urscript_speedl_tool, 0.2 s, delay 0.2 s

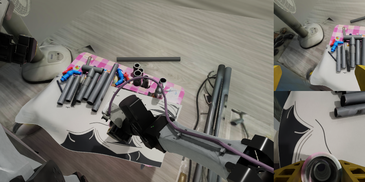R -83 607 257, -64 70 33, 44 -2 90, 39. L -326 291 353, -16 59 79, 94 34 -6, 94. Camera 701, 0 83 56, 100 0 0

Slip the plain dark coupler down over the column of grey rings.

speedl(in_tool([-0.018, 0.001, 0.019, 0.02, -0.03, 0.02]), a=5) # right
rq_move(168) # right
speedl(in_tool([0.000, 0.000, 0.000, 0.00, 0.00, 0.00]), a=5) # left
rq_move(0) # left
